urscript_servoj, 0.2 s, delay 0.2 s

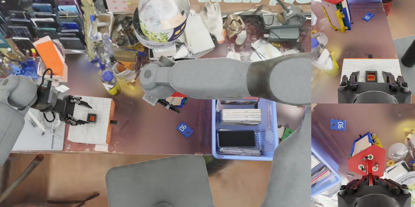R joints 58 74 -108 100 21 -28 -58, 501 -118 221, 27 -26 -93, 70 72 0, 10. L joints -7 -34 55 -79 -23 -3 72, 448 212 142, -16 -55 -82, -96 27 1, 57. Camera 177 11 1228, 24 -4 -97, -18 -98 0
servoj([1.0161, 1.2946, -1.8780, 1.7524, 0.3719, -0.4910, -1.0095]) # right
rq_move(227) # right
servoj([-0.1218, -0.5900, 0.9609, -1.3753, -0.4014, -0.0601, 1.2524]) # left
rq_move(92) # left

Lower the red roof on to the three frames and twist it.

servoj([1.0138, 1.2966, -1.8774, 1.7531, 0.3739, -0.4934, -1.0077]) # right
rq_move(162) # right
servoj([-0.1382, -0.5900, 0.9826, -1.3753, -0.4078, -0.0630, 1.2473]) # left
rq_move(95) # left
